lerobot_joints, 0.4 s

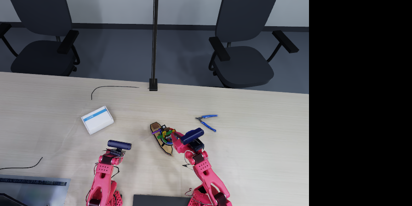R joints -31 -37 28 37 -92, 225 -68 185, 77 43 -47, -47 88 5, 10. L joints 7 -55 51 66 90, 163 176 94, 47 -4 -88, -15 -99 -4, 18. Camera -105 24 878, 57 0 -82, 4 -100 3
{"right_j1.pos": -30.7, "right_j2.pos": -36.7, "right_j3.pos": 28.1, "right_j4.pos": 36.5, "right_j5.pos": -91.8, "right_grip.pos": 8, "left_j1.pos": 7.0, "left_j2.pos": -54.7, "left_j3.pos": 50.6, "left_j4.pos": 65.6, "left_j5.pos": 89.6, "left_grip.pos": 16}

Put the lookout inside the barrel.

{"right_j1.pos": -30.6, "right_j2.pos": -37.7, "right_j3.pos": 32.9, "right_j4.pos": 32.1, "right_j5.pos": -91.8, "right_grip.pos": 0, "left_j1.pos": 7.0, "left_j2.pos": -54.7, "left_j3.pos": 50.6, "left_j4.pos": 65.6, "left_j5.pos": 89.6, "left_grip.pos": 15}
